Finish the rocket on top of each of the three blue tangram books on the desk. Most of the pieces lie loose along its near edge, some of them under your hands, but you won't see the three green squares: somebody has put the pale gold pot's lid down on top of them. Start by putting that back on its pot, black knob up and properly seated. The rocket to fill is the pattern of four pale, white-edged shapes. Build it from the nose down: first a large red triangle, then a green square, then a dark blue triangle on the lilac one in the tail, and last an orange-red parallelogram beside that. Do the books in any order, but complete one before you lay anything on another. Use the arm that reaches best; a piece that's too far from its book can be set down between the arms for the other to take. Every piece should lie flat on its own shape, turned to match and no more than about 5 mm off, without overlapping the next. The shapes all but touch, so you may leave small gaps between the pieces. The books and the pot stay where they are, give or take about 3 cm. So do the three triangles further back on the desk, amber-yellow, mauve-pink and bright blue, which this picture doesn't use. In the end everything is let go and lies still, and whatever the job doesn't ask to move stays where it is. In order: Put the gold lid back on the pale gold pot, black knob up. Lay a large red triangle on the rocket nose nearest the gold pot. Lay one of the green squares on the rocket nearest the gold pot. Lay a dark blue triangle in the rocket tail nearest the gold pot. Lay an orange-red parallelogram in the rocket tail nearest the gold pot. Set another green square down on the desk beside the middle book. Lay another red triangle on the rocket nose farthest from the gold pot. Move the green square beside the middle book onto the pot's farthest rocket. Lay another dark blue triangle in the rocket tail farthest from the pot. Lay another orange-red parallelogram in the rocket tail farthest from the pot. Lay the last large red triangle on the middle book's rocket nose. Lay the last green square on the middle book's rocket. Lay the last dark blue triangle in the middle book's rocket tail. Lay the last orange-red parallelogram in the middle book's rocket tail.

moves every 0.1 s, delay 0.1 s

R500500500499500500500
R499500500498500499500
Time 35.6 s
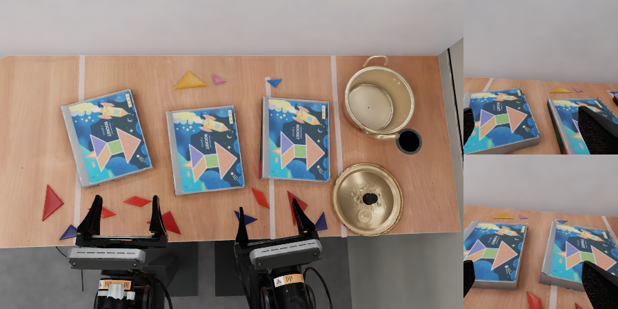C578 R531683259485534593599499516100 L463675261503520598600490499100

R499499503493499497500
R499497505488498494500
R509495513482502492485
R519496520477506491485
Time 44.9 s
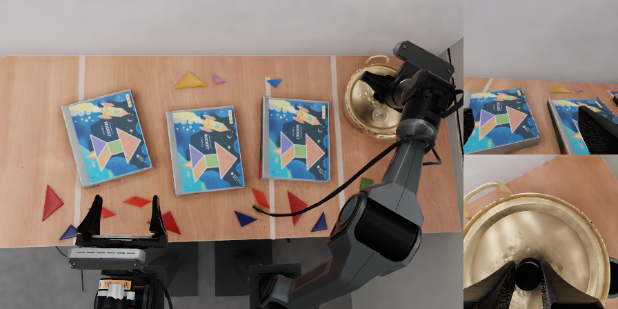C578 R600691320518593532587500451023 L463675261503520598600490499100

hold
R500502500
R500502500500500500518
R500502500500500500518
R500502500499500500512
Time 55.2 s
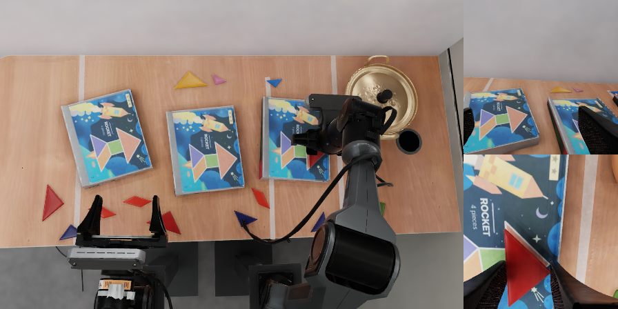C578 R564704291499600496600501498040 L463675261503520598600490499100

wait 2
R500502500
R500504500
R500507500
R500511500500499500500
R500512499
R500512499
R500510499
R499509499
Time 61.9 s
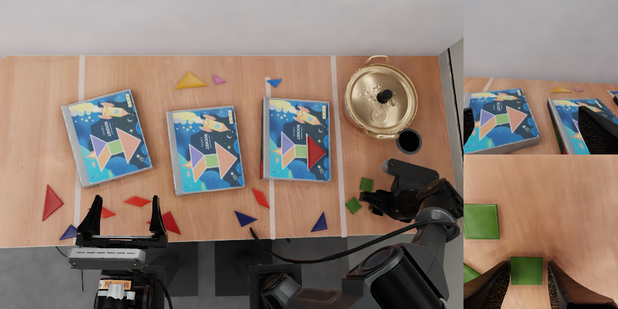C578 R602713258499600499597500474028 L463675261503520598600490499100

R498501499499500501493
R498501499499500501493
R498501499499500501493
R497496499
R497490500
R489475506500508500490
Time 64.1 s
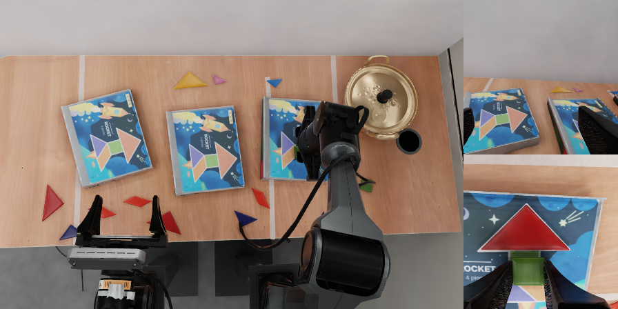C578 R555706290499600494499494400028 L463675261503520598600490499100

R500497504
R500496505
R500496505
R501496504
R501496504
R501496504
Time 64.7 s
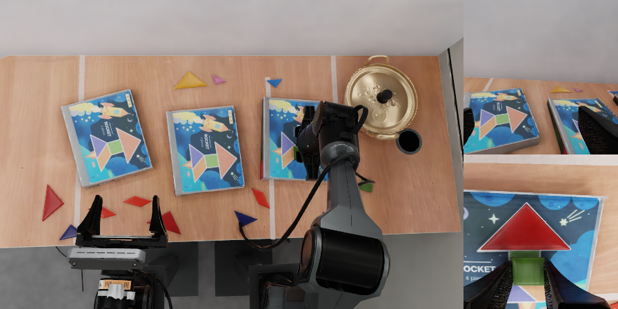C578 R554706290499600494499494400028 L463675261503520598600490499100

R501497503
R501498501
hold
hold
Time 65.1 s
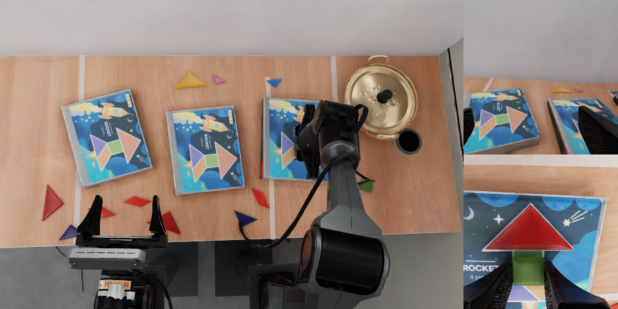C578 R555706290499600495499495400028 L463675261503520598600490499100

R501500500
R502501500
R503503500
R503505499
R503505499
R503506498
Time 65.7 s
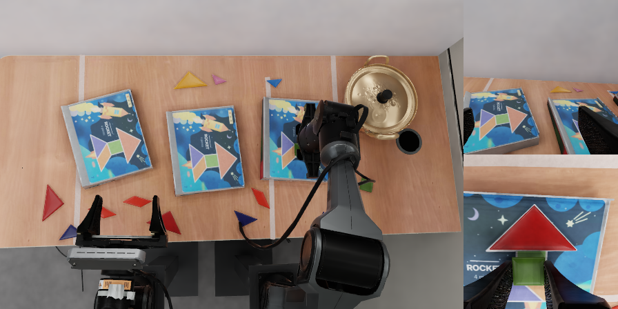C578 R555706291500600497499497400028 L463675261503520598600490499100

R503506497
R502506496
R502506495
R502506495
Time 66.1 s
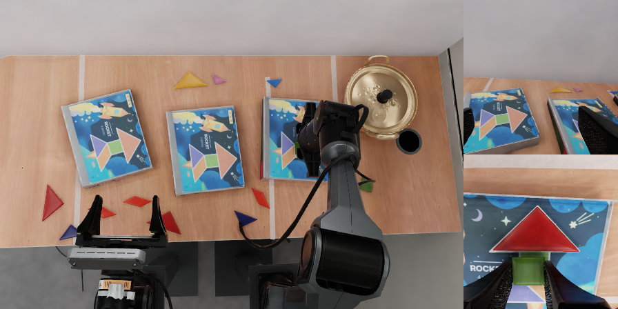C578 R555706292500600497499497400028 L463675261503520598600490499100

R501505496
R501503497
R500502498
hold
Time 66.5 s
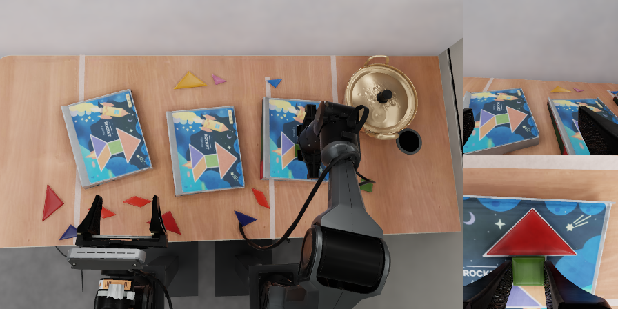C578 R555707291500600496499496400028 L463675261503520598600490499100

hold
hold
hold
R500500501501500500514
R500500501501500500510
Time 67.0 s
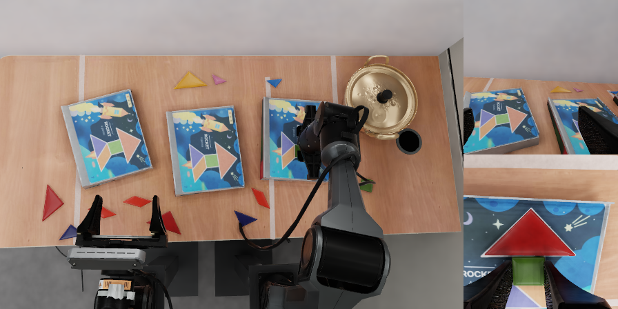C578 R555707291500600496499496400032 L463675261503520598600490499100

R500500500500500501505
hold
hold
hold
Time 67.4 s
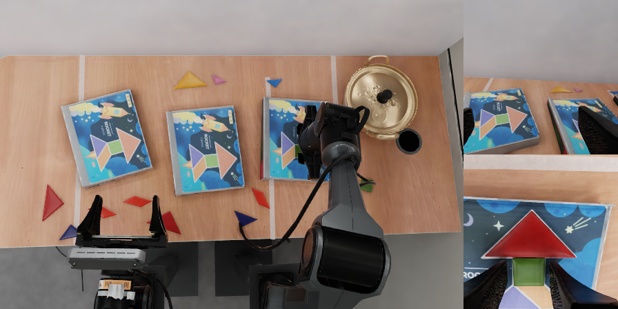C578 R556707291500600496499496400038 L463675261503520598600490499100

R499495501
R499491501
R500487500
R500483499500499500500
R503483486501490500500
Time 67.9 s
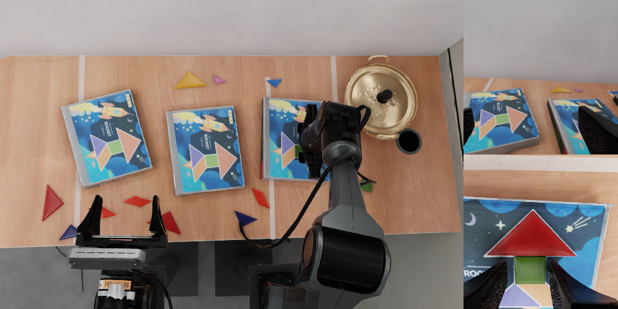C578 R556706291499600496499496400038 L463675261503520598600490499100

R506484475501480500500
R512489454501465501500
R516494439500455501500
R519497432501450501507
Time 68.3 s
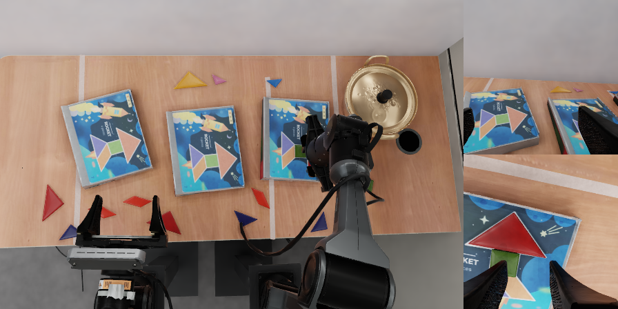C578 R558702281499600496524497403038 L463675261503520598600490499100

R519498433502450500507
R519503437503454500506
R518508441503459499500
R513518458503471499500
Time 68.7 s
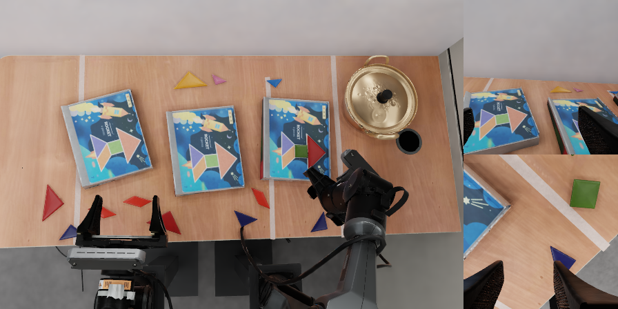C578 R565703255497600496573500431046 L463675261503520598600490499100

R509524475502481499500
R506521490502491498500
R504515498502496498500
R502508500
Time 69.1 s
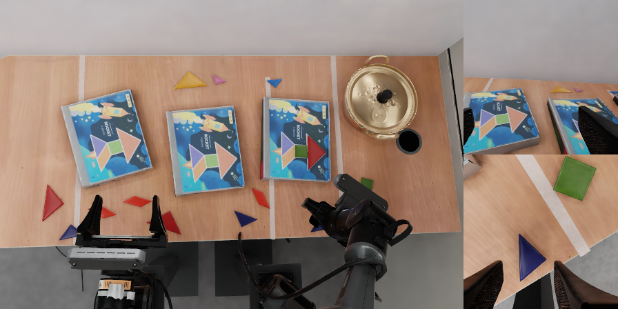C578 R567709249498600498583501444046 L463675261503520598600490499100

R502504500
R501502500
hold
hold
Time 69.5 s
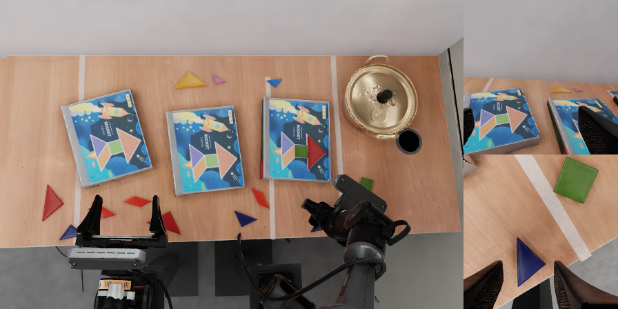C578 R567710249498600499583501444046 L463675261503520598600490499100

R501504499
R501507499500501500500
R501508499
R500507499
R500506499
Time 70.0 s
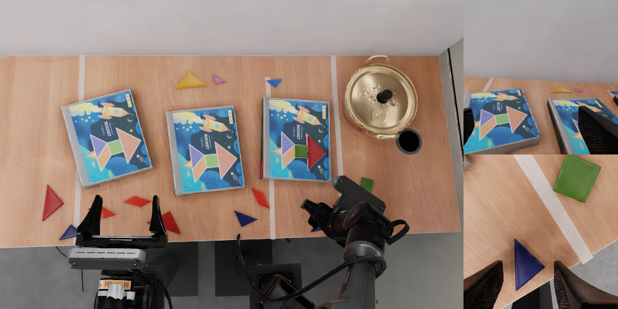C578 R567712248498600499583501444046 L463675261503520598600490499100

R500505500
R500504500
R501503500
R500503500
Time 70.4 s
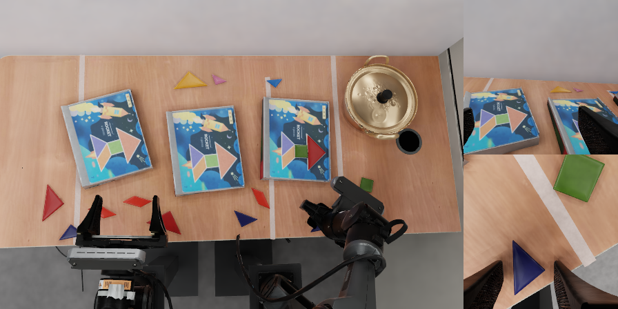C578 R567713248498600499583501444046 L463675261503520598600490499100

R500502500
R500502500
R501502500
R500502500
R500502500
R501502500
R501502500
R500502500500501500474
R500502500500500500474
R499502500500500500486
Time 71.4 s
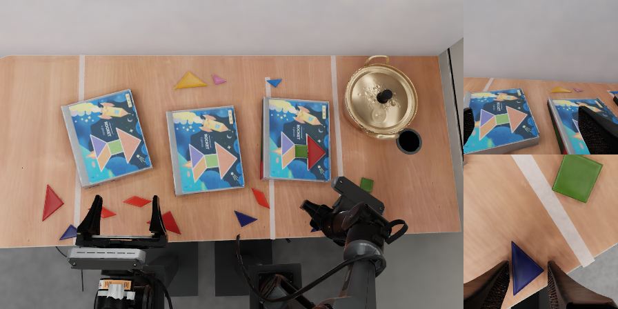C578 R568713248499600499582500443028 L463675261503520598600490499100

R499501500500500500493
R499501500500501500493
R499501500500500500493
R499496501
R499491501
R493476515499492499490
R488460529499484498490
R479460551499476497504
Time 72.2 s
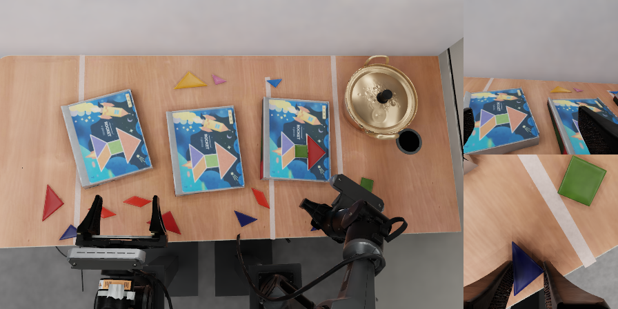C578 R566710251499600498585500448028 L463675261503520598600490499100

R473468564499471496500
R468481572498472496500
R467490574497474495490
R469494571496479495490
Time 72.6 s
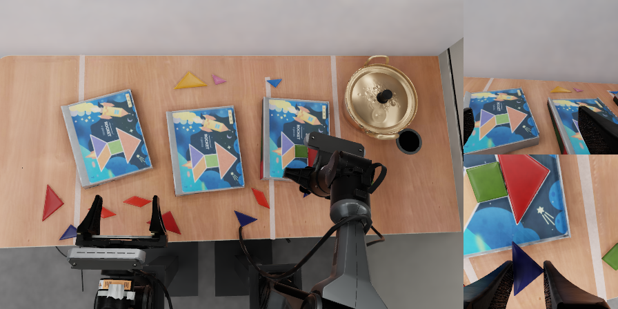C578 R556702276504600498598496482028 L463675261503520598600490499100

R471496567497482495504
R480500547497489497500
R488504528498494498500
R495505511498498498500
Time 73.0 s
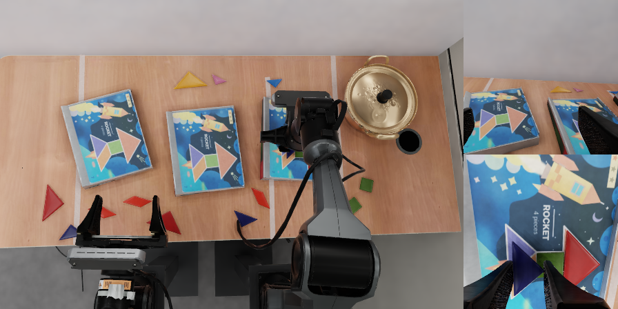C578 R549704294508600496600492499028 L463675261503520598600490499100

R498504504
R500500503500500499490
R500496503
R500495503501500499504
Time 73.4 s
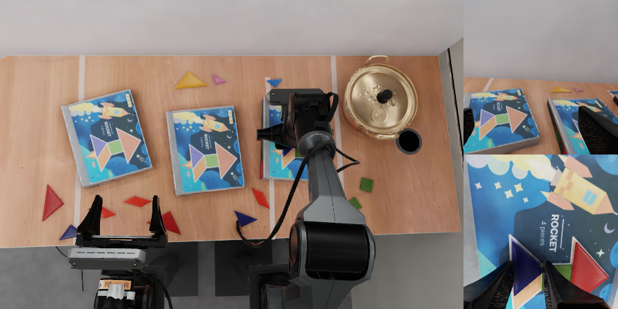C578 R548706294509599494600491500028 L463675261503520598600490499100

R500494503
R500494503501500499490
R500494503
R500495502501501500504
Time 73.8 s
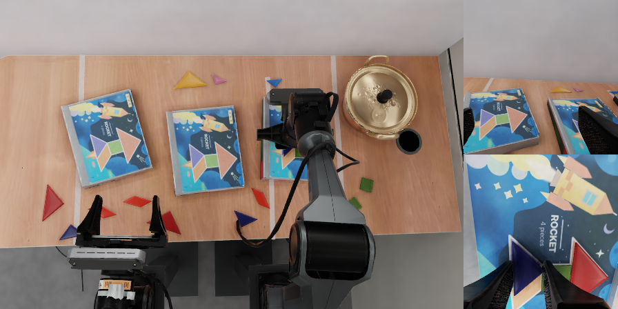C578 R548706295509599495600491500028 L463675261503520598600490499100

R500496501
R500497500501500500490
R500497500
R500498500501500500504
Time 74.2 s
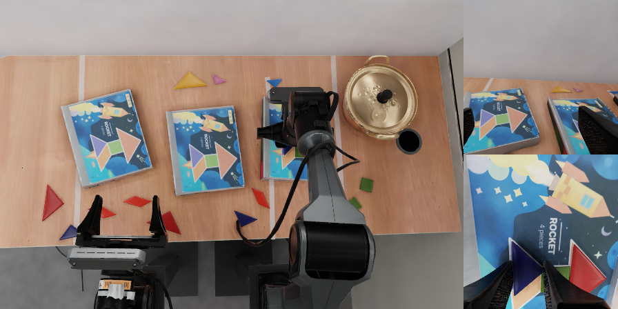C578 R548706295509599495600491500028 L463675261503520598600490499100

hold
R500499500500500500490
hold
R500500499500500500504
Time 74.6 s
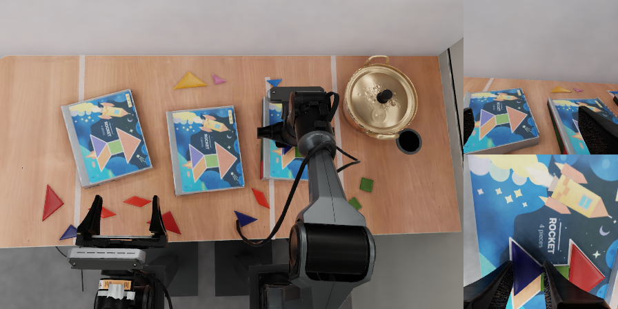C578 R548705295509599496600491500028 L463675261503520598600490499100

R498501500
R497502500500501500490
R497503500
R497505500500501500504
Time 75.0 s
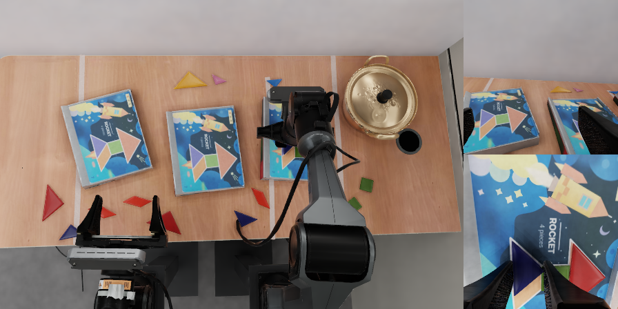C578 R548705295509599496600491499028 L463675261503520598600490499100

R498505500
R499505499499500500490
R499505499
R500505499499500500504
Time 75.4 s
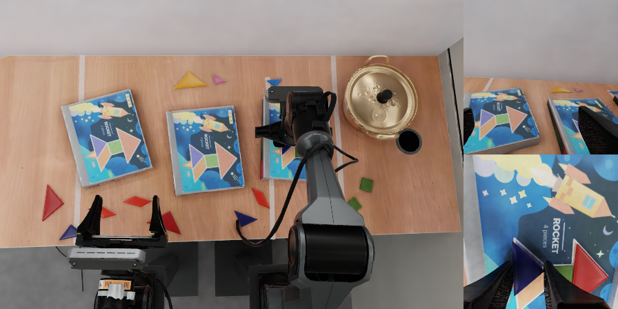C578 R547705295509599496600491498028 L463675261503520598600490499100

R500505499
R500505499499500500490
R500505499
R500504499499500500504
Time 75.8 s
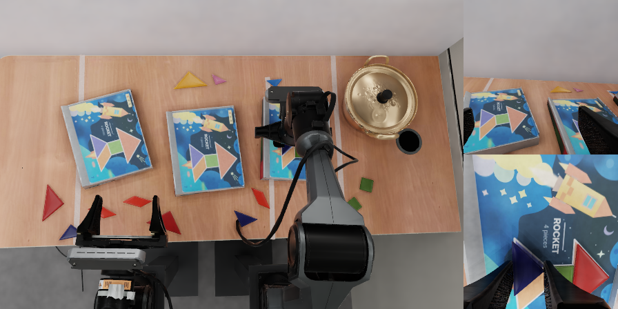C578 R547706295509599495600491499028 L463675261503520598600490499100

R500502500
R500501500500500500490
hold
R500500500500500500504
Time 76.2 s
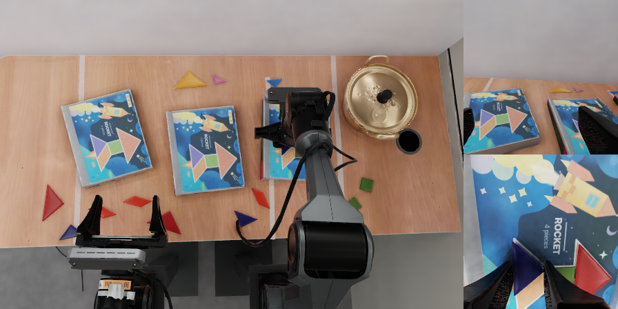C578 R547706295509599495600491499028 L463675261503520598600490499100

R500500500500500500514
R500500500500500500511
R500500500500500500506
hold
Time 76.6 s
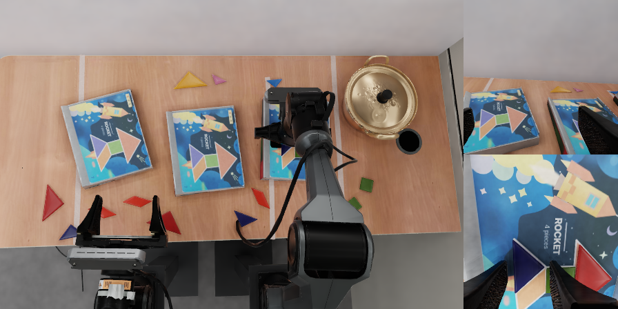C578 R547706295509599495600491499038 L463675261503520598600490499100

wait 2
R500496500
R500492500
R500488499
R499484500
R493483487501496501500
R487484475501492503500
